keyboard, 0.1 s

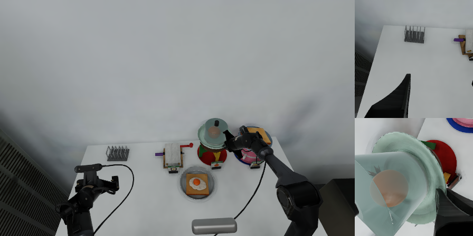R 226 784 571, -27 84 47, 46 54 -71, 5. L -310 697 352, -7 71 70, 100 1 10, 96. Camera 959, -2 71 70, 100 2 0

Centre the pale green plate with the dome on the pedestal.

R> x5 L> x1
